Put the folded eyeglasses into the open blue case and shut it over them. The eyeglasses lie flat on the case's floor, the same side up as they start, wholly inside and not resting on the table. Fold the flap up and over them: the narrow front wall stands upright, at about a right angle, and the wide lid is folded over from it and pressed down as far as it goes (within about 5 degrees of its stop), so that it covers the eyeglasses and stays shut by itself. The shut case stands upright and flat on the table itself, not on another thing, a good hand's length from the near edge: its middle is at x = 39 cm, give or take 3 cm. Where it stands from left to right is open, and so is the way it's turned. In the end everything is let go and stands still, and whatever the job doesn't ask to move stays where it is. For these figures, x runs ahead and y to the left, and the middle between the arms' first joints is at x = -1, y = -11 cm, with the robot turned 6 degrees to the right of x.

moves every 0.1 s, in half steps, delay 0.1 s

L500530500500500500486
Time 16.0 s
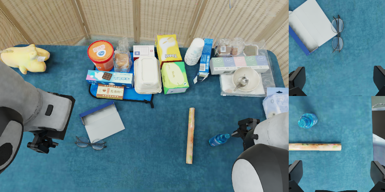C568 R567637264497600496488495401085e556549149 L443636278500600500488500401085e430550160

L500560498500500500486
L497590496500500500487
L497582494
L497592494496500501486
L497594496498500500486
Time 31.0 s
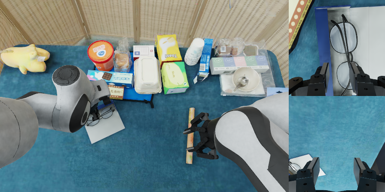C568 R536658275448585493513499401035e565542178 L452695310501600502542501409034e440550231

R439558542493484530489 L492514532496492503500
R434560541492482532490 L494526523494492503500
R442552537493484530490 L495528517494492503500
R439556542492484532489 L497534515496494503500
R435558543492484534490 L497534515498494502500
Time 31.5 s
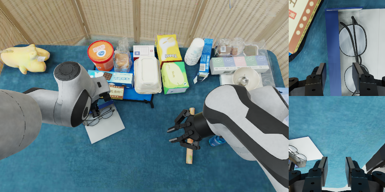C568 R525667280434574485521499402024e561544198 L451699313501600500543500410034e440552235

R442552539492486532490 L497530515498494502500
R440560540491484530490 L497520515500494502500
R436566540492484532490 L497510515500494502500
R438562538491486530490 L497502515500494502500
R441574531492488524495 L497498515500494502500
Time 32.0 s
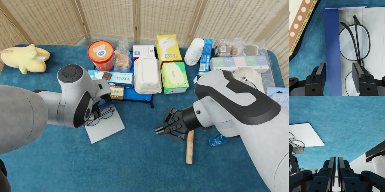C568 R514675285423559476530500404004e555550218 L451703313501600500543499410034e440554239

R449580524493490520500 L497496515500494502500
R459576518495492517500 L496498513500494502500
R470556514496494513500 L498498511
R480546512498498511500 L499500506
R486536511499500508500
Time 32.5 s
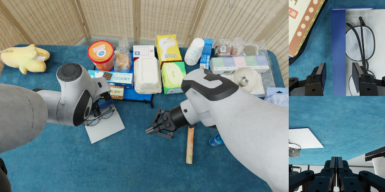C568 R507688287421553469535498406002e550559232 L450702315501600501545500411034e440554239

R488530510501502508499
R489528508501502508499 L501502496
R489526508501502506499
R491528508
R489528508
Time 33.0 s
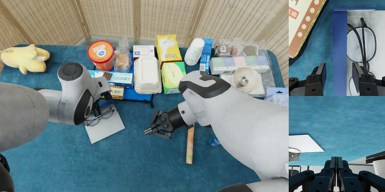C568 R506691287420551469535498406002e549562236 L451703315500600500546500411034e440554239

R489530508
R491528508
R494522509
R494518509
R496512511
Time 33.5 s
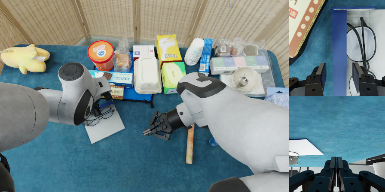C568 R506694286420551469535498406002e549563238 L451703314500600500545500411034e441554239

R496510511
R496510509
R496510509
R495510507
R497510505
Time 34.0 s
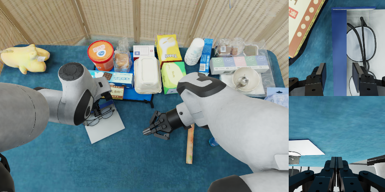C568 R505695287419550470534499406002e549564238 L451703314500600500545500411034e441554239

R498506502
hold
hold
hold
hold
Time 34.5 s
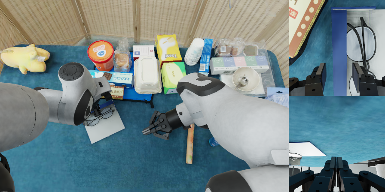C568 R505696288419550470534500406002e549565239 L451703314500600500545500411034e441554239

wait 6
L500498500500500500466
L500498500500500500466
L500498500500500500467
L500498500500500500483
L500498500500500500483
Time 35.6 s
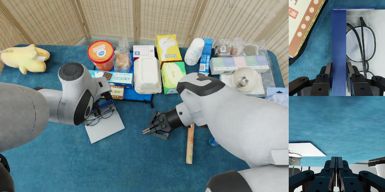C568 R505696288419550471534500406002e549565239 L451703314500600500545500411016e440554239

L500498500500500500483
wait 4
L502476498
L502456498498500498490
L513446481489504494490
L522444467477506488490
L532456453470510481490
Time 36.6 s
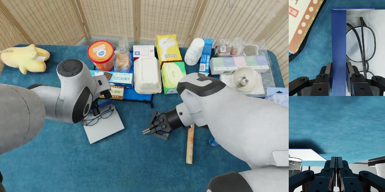C568 R505695288419550470534500406002e549565239 L451697312500600494545495411016e440552236

L538470450465512478490
L538486452463512476490
L539498456461512475490
L538504464461510475490
L540512472460510473490
